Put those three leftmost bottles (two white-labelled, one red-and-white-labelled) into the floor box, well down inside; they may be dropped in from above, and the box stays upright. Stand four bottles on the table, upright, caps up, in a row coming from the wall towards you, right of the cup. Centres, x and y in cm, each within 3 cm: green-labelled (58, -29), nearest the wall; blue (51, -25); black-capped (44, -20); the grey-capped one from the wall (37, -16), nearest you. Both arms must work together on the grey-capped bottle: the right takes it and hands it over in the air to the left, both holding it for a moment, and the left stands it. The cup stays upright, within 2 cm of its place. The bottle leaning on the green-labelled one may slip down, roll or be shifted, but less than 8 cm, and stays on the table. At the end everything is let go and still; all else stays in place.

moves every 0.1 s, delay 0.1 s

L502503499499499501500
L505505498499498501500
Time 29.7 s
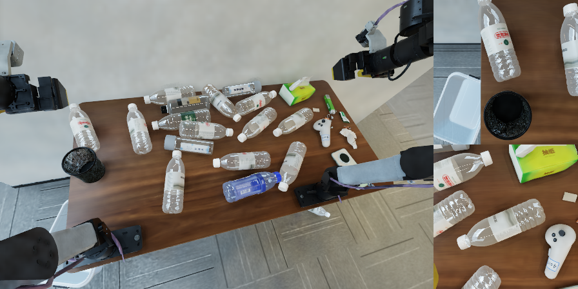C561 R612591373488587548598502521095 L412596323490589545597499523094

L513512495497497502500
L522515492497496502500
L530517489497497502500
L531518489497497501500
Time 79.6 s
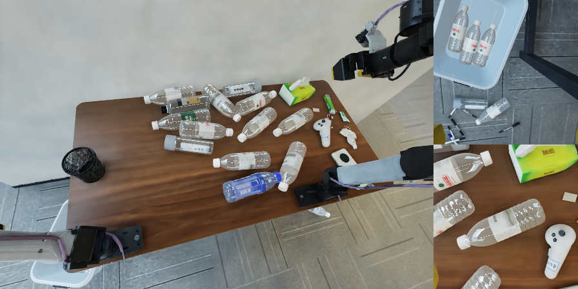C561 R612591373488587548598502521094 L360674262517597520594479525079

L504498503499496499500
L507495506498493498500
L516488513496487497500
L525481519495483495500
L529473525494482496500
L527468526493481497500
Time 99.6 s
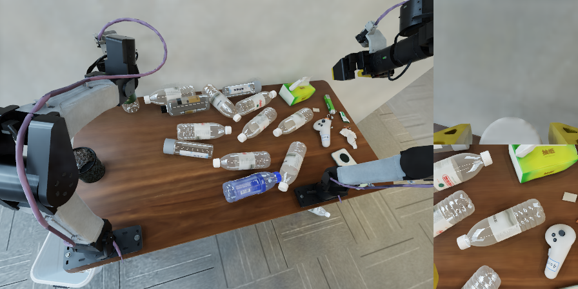C561 R612591373488587548598502521094 L431618387456543579588503547046

L505486478495499501509
L510476474496500501508
L512466472498502500500
L517465469497505501500
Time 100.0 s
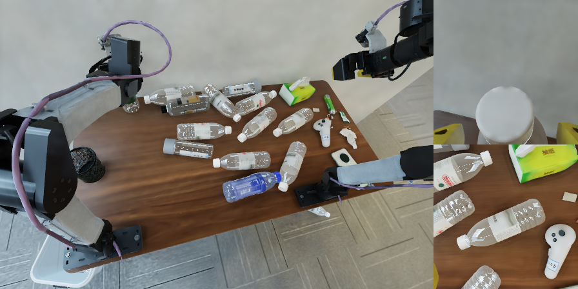C561 R612591373488587548598502521094 L434618383456548576589509546056

L520469467496507503500
L524474466494509504500
L526479464492511506500
L527485464490511507500
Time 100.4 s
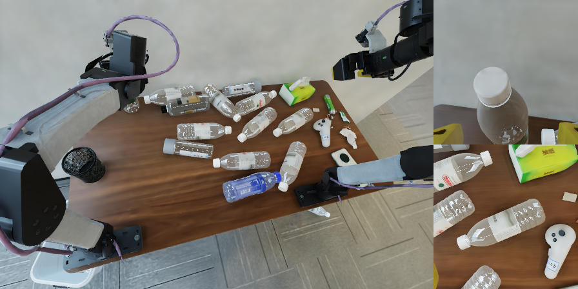C561 R612591373488587548598502521094 L442609375462549578592512537057

L528488464490511507500
L529491465490511507500
L528492467491511507500
L528492468491511507500
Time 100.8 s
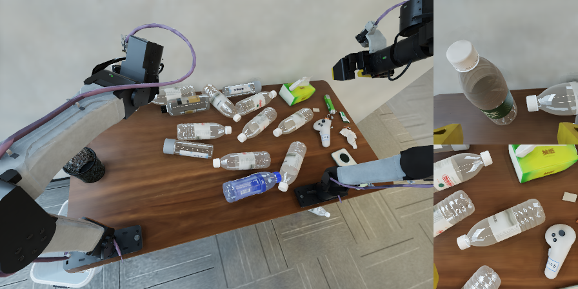C561 R612591373488587548598502521094 L455608366469555578595521522057

L529492470492511507500
L529493471492511507506
L530493473493510507506
L528494474492510507506
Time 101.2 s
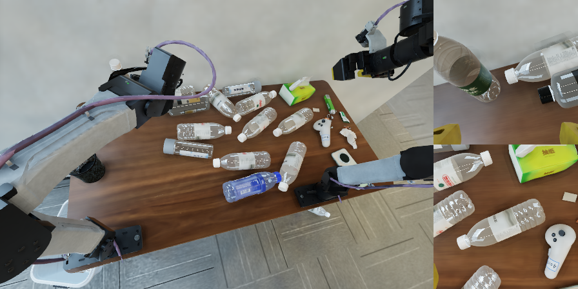C561 R612591373488587548598502521094 L467611358476561576595530506061

L528497474492510507500
L528502474490509508500
L528508474489509509500
L528509474488509509505
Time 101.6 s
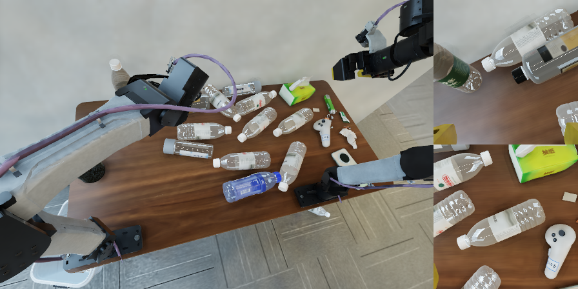C561 R612591373488587548598502521094 L480612350482565574593536490065

L526509473489509508505
L526506472489508507505
L527506472489508507500
L528505472488508506500
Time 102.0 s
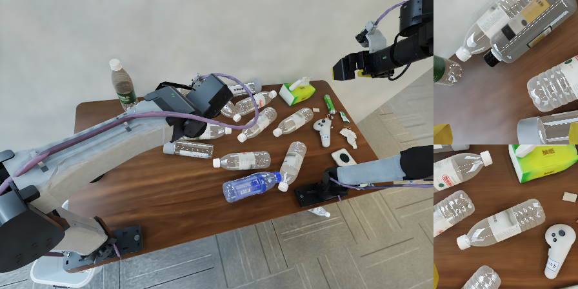C561 R612591373488587548598502521094 L491617343485572568586543473071

L528507471488509506500
L528508470487509506505
L529508470487509506505
L530509471487509505505
